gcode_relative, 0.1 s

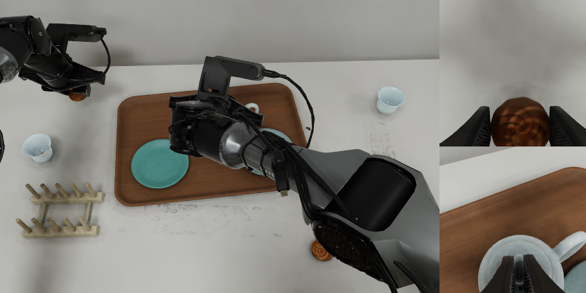R 486 -8 105, 72 -20 -66, -28 -96 -1, 6. L 575 303 59, 34 -3 -94, -10 -99 0, 38. Camera 11 -3 672, 56 1 -83, -1 -100 -2

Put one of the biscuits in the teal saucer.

T1 G91 G1 X0.0 Y0.0 Z0.0 A0.0 B0.0 C0.0 S3.6
T2 G91 G1 X0.0 Y0.0 Z0.0 A0.0 B0.0 C0.0 S33.2
